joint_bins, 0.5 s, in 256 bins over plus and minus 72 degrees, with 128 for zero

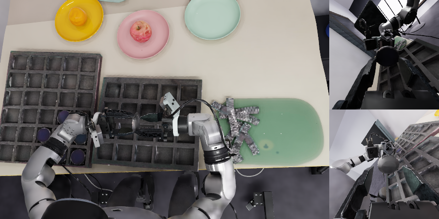R joints -42 -33 7 8 56 64 63, 271 -20 143, 1 100 0, 69 -1 -73, 65. L joints -55 49 -61 29 -35 -61 -42, 275 8 141, -1 -100 -1, -72 2 -70, 47. Camera 147 -203 867, 22 16 -96, 2 -99 -16

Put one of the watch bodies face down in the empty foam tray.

127 129 128 128 128 129 126 114 128 128 128 128 128 128 128 115
